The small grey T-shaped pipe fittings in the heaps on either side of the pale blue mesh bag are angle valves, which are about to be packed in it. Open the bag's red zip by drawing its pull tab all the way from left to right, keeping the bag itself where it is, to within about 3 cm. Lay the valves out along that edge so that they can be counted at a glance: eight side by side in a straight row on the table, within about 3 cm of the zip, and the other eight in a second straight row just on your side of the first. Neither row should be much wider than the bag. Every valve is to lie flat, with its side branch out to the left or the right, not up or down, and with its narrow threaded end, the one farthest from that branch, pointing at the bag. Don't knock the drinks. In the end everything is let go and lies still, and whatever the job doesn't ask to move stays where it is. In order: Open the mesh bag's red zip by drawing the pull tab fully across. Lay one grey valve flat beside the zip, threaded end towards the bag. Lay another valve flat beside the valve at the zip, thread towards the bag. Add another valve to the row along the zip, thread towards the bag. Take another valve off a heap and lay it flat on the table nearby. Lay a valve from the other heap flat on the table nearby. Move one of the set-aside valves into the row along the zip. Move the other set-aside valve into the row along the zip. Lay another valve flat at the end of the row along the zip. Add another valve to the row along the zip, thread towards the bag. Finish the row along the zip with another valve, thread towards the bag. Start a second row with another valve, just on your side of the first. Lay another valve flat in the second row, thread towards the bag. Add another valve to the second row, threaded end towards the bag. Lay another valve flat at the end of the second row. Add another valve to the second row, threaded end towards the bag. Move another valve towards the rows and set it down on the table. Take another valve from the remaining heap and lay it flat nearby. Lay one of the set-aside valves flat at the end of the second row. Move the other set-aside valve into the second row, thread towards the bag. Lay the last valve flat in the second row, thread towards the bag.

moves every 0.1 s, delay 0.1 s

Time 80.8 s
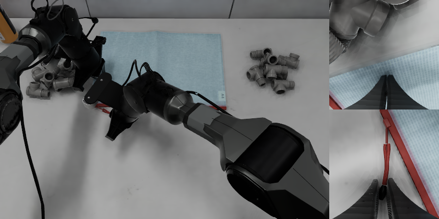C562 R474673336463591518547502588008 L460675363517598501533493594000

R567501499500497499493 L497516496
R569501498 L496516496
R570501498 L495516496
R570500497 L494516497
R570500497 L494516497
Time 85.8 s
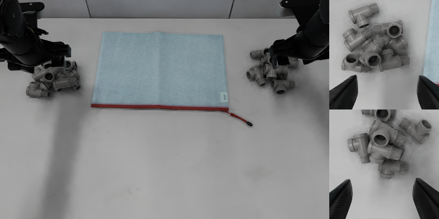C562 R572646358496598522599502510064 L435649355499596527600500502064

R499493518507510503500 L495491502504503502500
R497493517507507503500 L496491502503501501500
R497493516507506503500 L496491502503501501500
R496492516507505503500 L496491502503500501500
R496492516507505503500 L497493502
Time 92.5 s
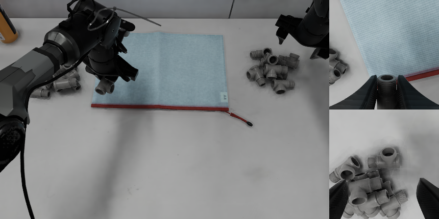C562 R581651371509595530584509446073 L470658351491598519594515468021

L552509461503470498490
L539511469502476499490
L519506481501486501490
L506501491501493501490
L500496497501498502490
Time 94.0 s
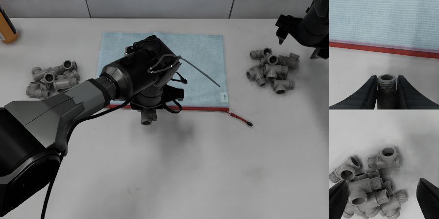C562 R581651371509595530584509446073 L489663336485597518599515504021

hold
hold
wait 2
R502506501500500500493 L501503500496505498490
R505512502500500500493 L501506499493510497490
R507530509 L500517499491510498490
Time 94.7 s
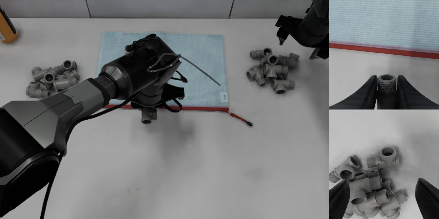C562 R581652371509595529584509446068 L490662337486597518599514502021

R508545516 L499529498491507500490
R506548519 L498536497492503501490
R505545519 L497538498493501502490
R503527517504499500500 L499532499495501501490
R502513514504499500500 L500527500
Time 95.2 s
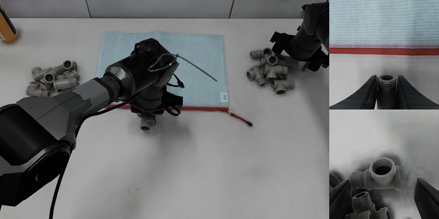C562 R584669374508596528583509445066 L489671335486598510599515493021

R501513506 L500519501
R501508504 L500514501
R501501506 L499512500
R501501505 L498511499
R501502505502499500460 L497511498498499500514
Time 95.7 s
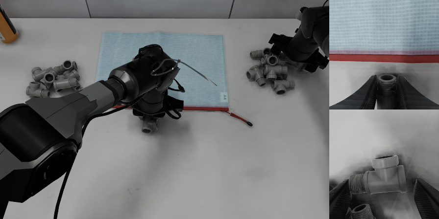C562 R584672375508596528583509445066 L490675336486599510599515492021

R501502505502499500460 L497510499498499500508
R500502504502500500460 L497510499498499500505
R500502503501500500460 L497510499
R499496501501500500460 L499502498
R499491500 L500493498
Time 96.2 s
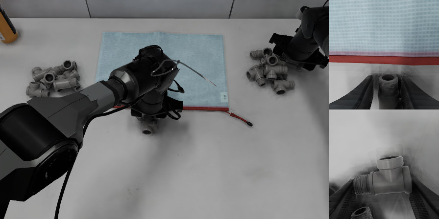C562 R585672376508595529584509446056 L489676336486599509599515493029

R498475497 L500474499502501498500
R497459494 L502456500505501496500
R493447490500501501490 L489451502505502497500
R490439489501503502490 L475457501503503499500
R472450483501509508490 L448473503501505501540
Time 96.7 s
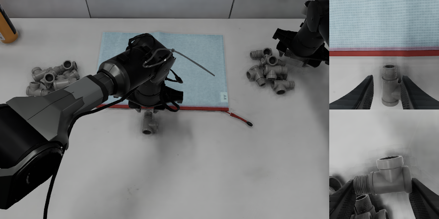C562 R585665374509596528583508445056 L489665337491599514599510492029

R454463475500515513490 L427484506501506502540
R433477465497522519490 L416490509504507500534
R420487458495527522490 L415490512508509498515
R415490455493530523490 L415490514511510498505
R414489455493531524490 L416489514511510498500
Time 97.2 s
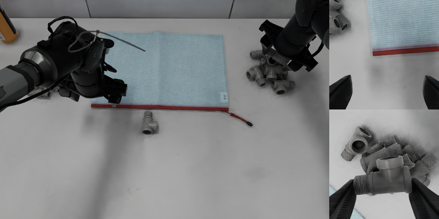C562 R565655363498597523563519425056 L458659340492598517598511485077

R415488457492531523490 L419490513511509498500
R415487457491532523490 L422490512511509498500
R415491457489532522490 L438492510509508498500
R415495456488532522490 L453493508507507499500
R419504457487530521490 L476495505504505499500
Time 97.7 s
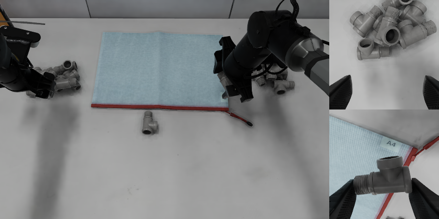C562 R531655346479597515519519404056 L424656345497595530597510476077

R422511459486529520490 L491496503503503500500
R439510468489523516490 L500496501
R453509476491517512490 L501496501
R473505485494510507490 L501497501
R486500492497505504490 L501497501
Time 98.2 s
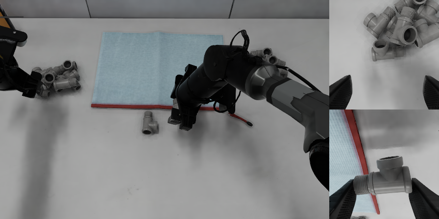C562 R505662333463592511482504402056 L420655346499595532596511473077

R494496495499502502490 L501498501
R496495496 L501498500
R497496496
R497495495
R497495496
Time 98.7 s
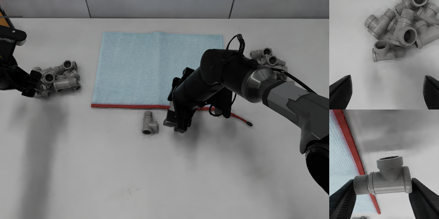C562 R504662333463592511480504402056 L420655346499594533596511473077

R497495497
R497495499
R499496499
R500498500
hold
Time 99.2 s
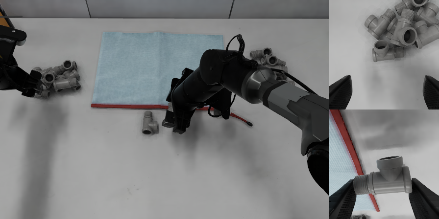C562 R503661332462592511480504402056 L420655346499594533596511474077

hold
hold
R500504498499500498490 L501514504
R500507497499500495490 L501527509
R500518497500500495490 L501542513
R500527499500500495490 L500551514499499499500
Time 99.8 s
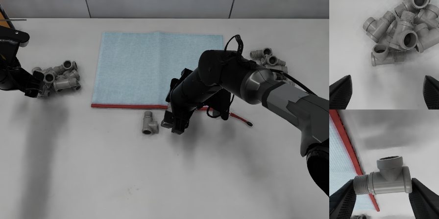C562 R503661332463592511479503402056 L421659348499594534596511473077

R501533500500499496490 L500547513
R502533500 L499540512
R502525500 L499527509
R501517501 L499517507
R502517499 L499508506
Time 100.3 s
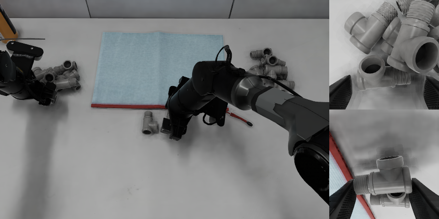C562 R503668332466593511479504402056 L421675352499595533596510474077

R503517498 L499504505
R503517498499499498514 L499502504
R504518498499499498507 L499502504
R504518497 L499503503500500500460
R503513498 L499503503500500500460
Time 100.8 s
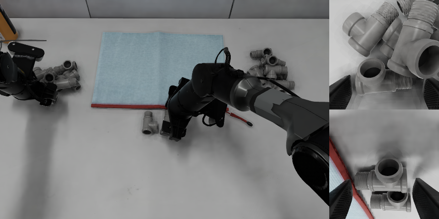C562 R503671332466593511479504402063 L421676352499594533596510474070

R501500499 L499502502500500501460
R500489500 L499503501500500501460
R501471500 L499497499499500500460
R501453500 L500491498499500500460
R513449507504493498500 L499475495
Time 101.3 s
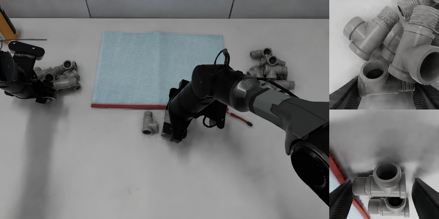C562 R503669331467594510479504402062 L421676353499594533596510474054

R526454514506487496500 L499459493
R548470525510476492514 L501447492500499500490
R566482536514468489514 L503444492500497499490
R577488542516462486507 L517457489497486493490
R581489544516459485500 L531469486495477487490
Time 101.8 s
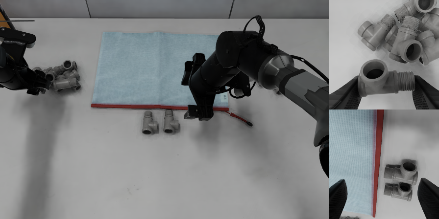C562 R517656340470595513507516402075 L422661351500595532597508476054

R581491544515458484500 L549483482490463481490
R582494543513457484500 L562489480486454476490
R582496542512457483500 L569492480483448475490
R582495542511457483500 L571494479480446476490
R577495539512460483500 L570497479477445478490
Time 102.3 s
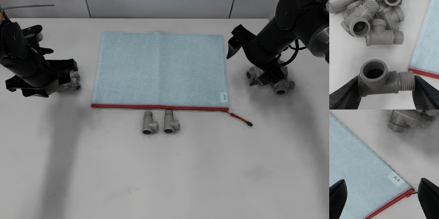C562 R550653359479596519563528428076 L444656344511597519594483531054

R571495535512463483500 L570500478474446479490
R553495525509473487500 L569506478472447482490
R536496517506481490500 L569513478470448484490
R521496507503490494500 L558516481473456487490
R510497502501495497500 L548517483476464490490
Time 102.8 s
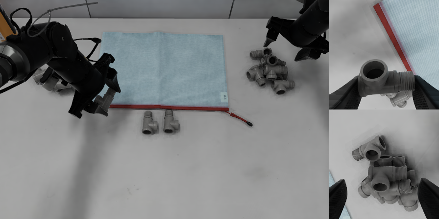C562 R573653371487596525591522464076 L475660335530595497535492593054

R506497500 L529510490485477494490
R505497500 L516503495492487497490
R504497500 L507498499497494498490
R504496500 L504496500499497499490
R503497500 L503496499
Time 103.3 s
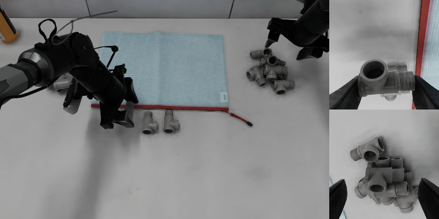C562 R573653371487596525592522466076 L482664332535593491516503599054

R503498500 L502497499
R502499500 L502497499
L502497499
L502497499
L501497500
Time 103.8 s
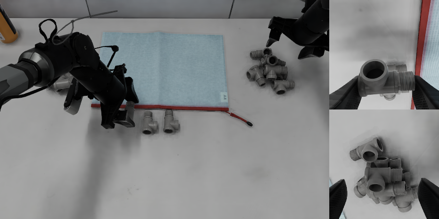C562 R574652371487596525592521466076 L482664332535593491515504599054

L501497500
L500498500
hold
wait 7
R498500497500495498500 L501504499497501502490
R496500495501490497500 L503508499495501504490
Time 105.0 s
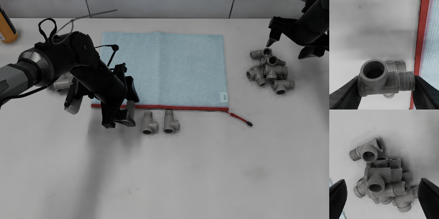C562 R574652371487596525592521467076 L482663333536593492515503599054

R494514498498489497500 L503520498494501505490
R493525502497491498500 L501532496495501505490
R492534506497495499500 L499536496496501504490
R491539507498497499500 L498534498498501503490
R491529507 L498526499
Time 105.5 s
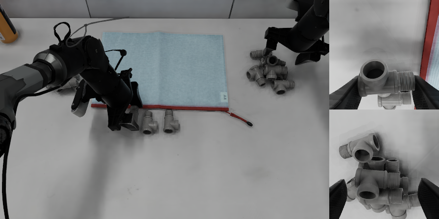C562 R574661370487597519595517475076 L484670332532594487514509599054

R492517508 L498519497
R494507507 L499513496
R495503505 L499510496
R495501504 L499509496499501501514
R495501503 L499508496499501501507
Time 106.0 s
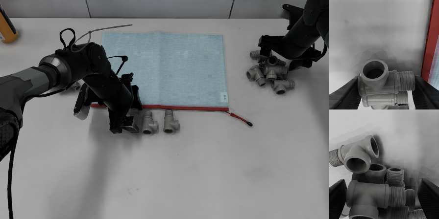C562 R573667372488598518595516475076 L483674333532594488514508599055

R495501503502499500460 L499508496
R496501502501499500460 L499508496
R497501500500499500460 L499501497
R499502500500499500460 L499492498
R499493499500499500460 L499473500
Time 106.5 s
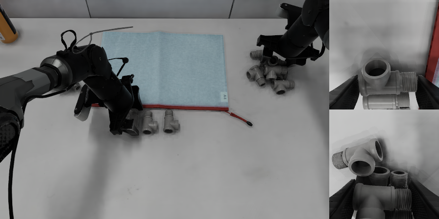C562 R572667373488597520596517476053 L483675333531594487515508599061

R500485498500500500460 L498455501
R503472491501493501490 L485451509502502501500
R506459484502487501490 L472456514504504502500
R510462472505471502490 L448471524508507504512
R514473463506460503490 L429482531511510506512
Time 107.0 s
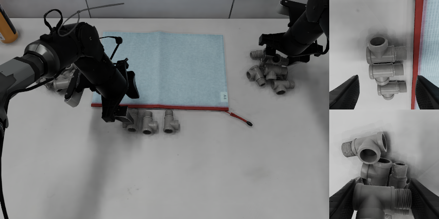C562 R572661370486597519598517488053 L480661335531594488518507598063

R517486456510451504490 L418487536513512507507
R518492456514447505490 L415489538513514508500
R517496457518446505490 L415488538514514508500
R516498458521445505490 L415490537514515508500
R514503462522451505490 L425494531511513508500
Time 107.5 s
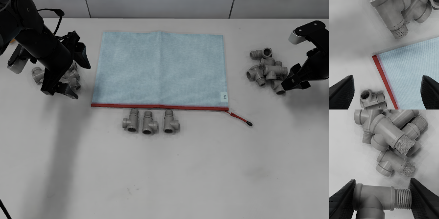C562 R579658348464592514574519564053 L445656353522597503535489593072

R513506466522457504490 L435496526509511508500
R509503478517471504490 L456497517506508506500
R506499488512482503490 L474498509503505504500
R503495497507493502490 L487498503501503502500
R501493500504498502490 L492498501
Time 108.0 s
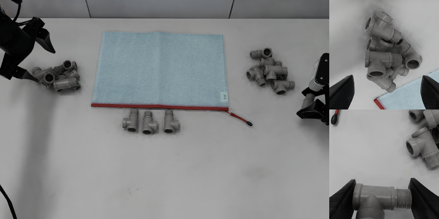C562 R582662338454588515540506591053 L429656361518598510545483588072

R501493501 L494499500
R502493501 L495499500
R502494501 L495499500
R501494501 L494499500
R501495501 L495499500
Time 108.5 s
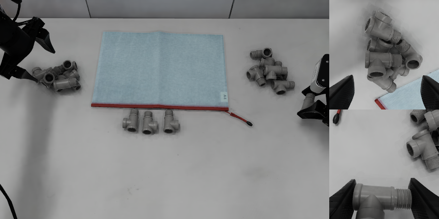C562 R582661339453587516539504592053 L429655361518598510546483587072

R500497500 L496499500
L498499500
hold
hold
hold
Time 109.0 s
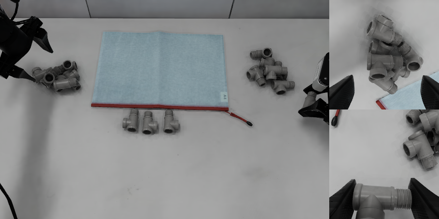C562 R582660339453586517540504591054 L428655361517598510546483587072

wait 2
R498503500498502500490 L500504501500504501500
R497507501497503501490 L501508501500508501500
R497518501498503501490 L504521502500508501500
R498529501498503500490 L506532502500507501500
R499534502 L507535503500504500500
R500533503 L509535504
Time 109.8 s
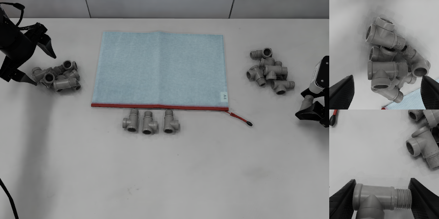C562 R582665338452586517543507590054 L427662361516598508553485584072

R500524503 L509525503
R500517503 L508516502
R500511502 L507507502
R500509502 L507504501
R500508502500500499514 L507503501
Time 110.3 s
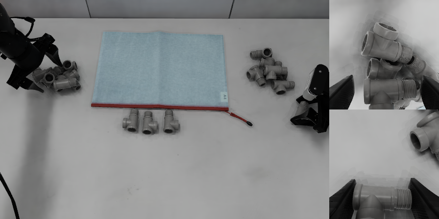C562 R582671339452586517544506590054 L428670362516598507554485583072

R500507502500500499507 L507503501
R500507502 L506503500501500499460
R500507501 L506503500501500499460
R500499501 L505502500501500499460
R499490501 L504502500500500500460
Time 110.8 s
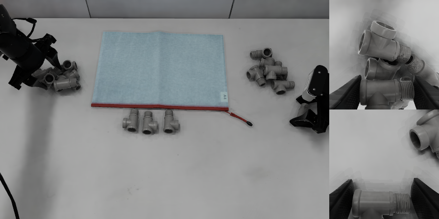C562 R582672339453586517544506590060 L429670362516598508554484583054

R499472501 L501493498500500500460
R499455501 L498483497499499501460
R500452500497500494500 L492472490498494506490
R501458498493501489500 L486461484497489510490
R503474495488503479516 L479468475497480519490
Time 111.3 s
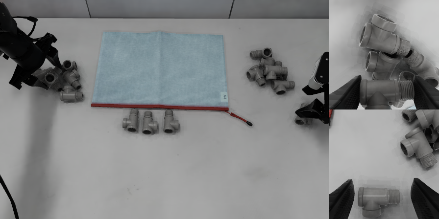C562 R582659340457589516545506589060 L429665360512599508551487585054

R505486494485504472516 L475481466497474525490
R506492494486505470508 L472496461498469529490
R508494495487505471500 L471503462502468531490
R507496496491504480500 L474503471505473527490
R506498497494503487500 L477501479506478523490
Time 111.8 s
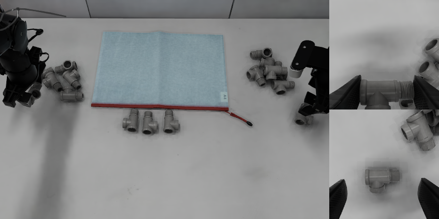C562 R582655339492600500551504586075 L419665343473596500517505598054

R505499498496502493500 L484497491506487514490
R504498499498501496500 L489494498505493508490
R503498499 L493492502504497504490
R502498499 L495492502503498503490
R502498499 L496492502502498502490
